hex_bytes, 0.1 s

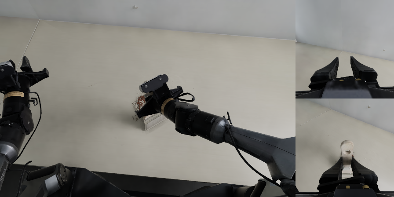R 13 626 312, -39 68 62, 84 0 54, 23. L -381 512 364, -30 16 94, 95 -1 31, 35. Camera 790, 1 90 43, 100 -1 0

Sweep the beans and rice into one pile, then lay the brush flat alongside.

81A80881980280A801FFF800800800800800800A4A
